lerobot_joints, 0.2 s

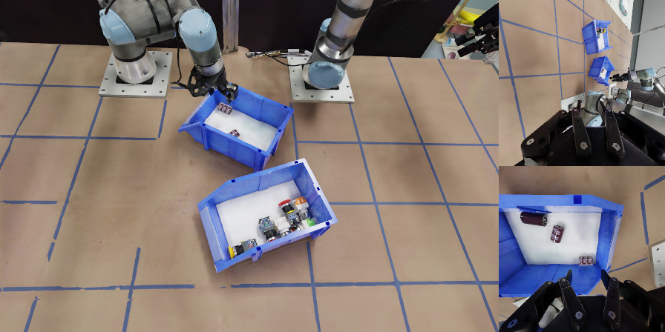R joints 118 -94 124 -111 -77 56, 234 -29 137, -24 13 -96, -46 -89 0, 64. L joints -18 -92 -84 -137 78 77, 273 595 381, 0 -70 -71, 0 -71 70, 40. Camera 870 12 807, -49 6 -87, 2 100 6
{"right_j1.pos": 118.2, "right_j2.pos": -93.6, "right_j3.pos": 124.3, "right_j4.pos": -111.3, "right_j5.pos": -77.1, "right_j6.pos": 55.5, "right_grip.pos": 73, "left_j1.pos": -18.5, "left_j2.pos": -91.5, "left_j3.pos": -83.8, "left_j4.pos": -137.4, "left_j5.pos": 78.0, "left_j6.pos": 77.1, "left_grip.pos": 46}

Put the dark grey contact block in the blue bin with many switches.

{"right_j1.pos": 119.0, "right_j2.pos": -92.1, "right_j3.pos": 126.3, "right_j4.pos": -115.0, "right_j5.pos": -76.8, "right_j6.pos": 56.5, "right_grip.pos": 73, "left_j1.pos": -17.8, "left_j2.pos": -92.3, "left_j3.pos": -82.9, "left_j4.pos": -138.1, "left_j5.pos": 78.3, "left_j6.pos": 77.9, "left_grip.pos": 45}
